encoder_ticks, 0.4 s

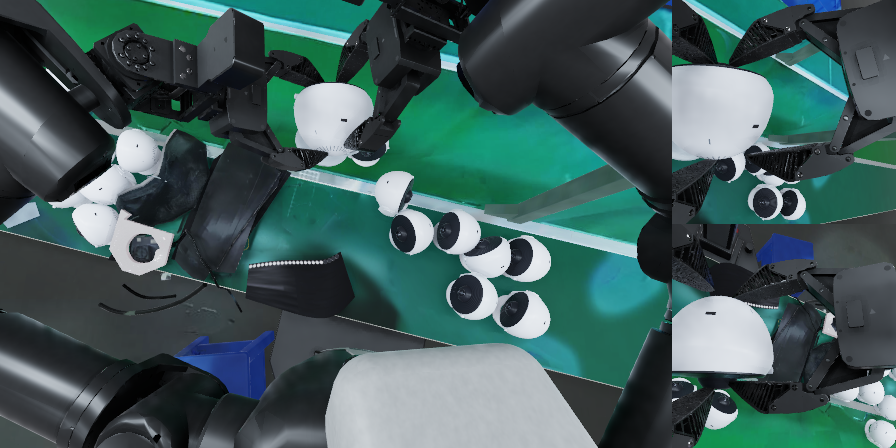R joints -109 -7 74 -79 -37 59 83, 415 139 491, -22 44 -87, 94 33 -7, 92. L joints 82 99 115 -129 71 53 -44, 409 154 482, 29 -70 -65, -96 -24 -18, 88. Camera 192 87 932, 16 5 -99, 23 -97 -1
808,1968,2894,1153,1627,2724,2988,92,2984,3174,3361,575,2853,2649,1550,88

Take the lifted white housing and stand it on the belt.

744,1954,2927,1203,1594,2682,3032,92,2947,3131,3377,587,2832,2655,1460,64
